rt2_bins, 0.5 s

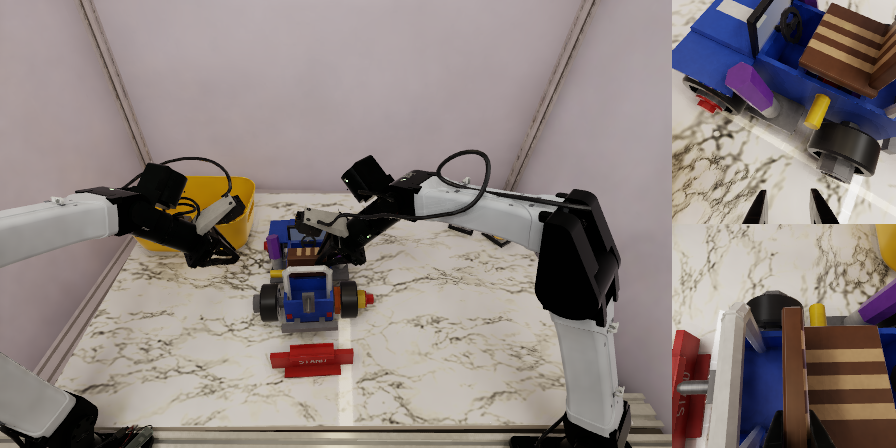R 307 26 152, -5 70 -71, 100 6 -1, 12. L 328 216 145, 29 -62 -73, -86 -51 9, 25. Camera -161 -1 647, 76 0 -65, 0 -100 1

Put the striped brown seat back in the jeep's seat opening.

0 128 128 128 128 128 128 255 128 128 128 128 128 128 186
